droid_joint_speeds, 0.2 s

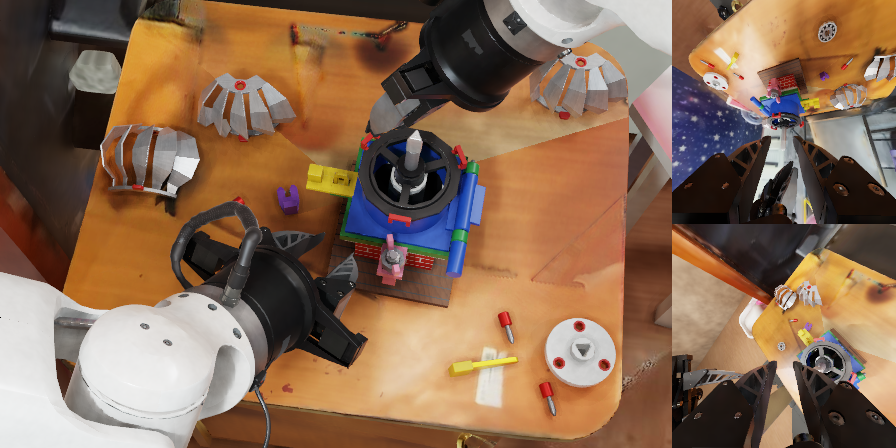R joints 1 -55 -19 -78 111 54 12, 459 -35 258, -5 55 -83, 55 -68 -48, 23. L joints -6 -48 48 -130 84 10 -45, 365 17 230, 62 -44 -65, 57 82 -1, 29. Camera 95 19 924, 39 -1 -92, -2 -100 0

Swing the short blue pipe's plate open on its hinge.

[0.05, -0.20, -0.10, 0.15, -0.21, -0.01, 0.17, 0.73, 0.00, 0.00, 0.00, 0.00, 0.00, 0.00, 0.00, 0.64]
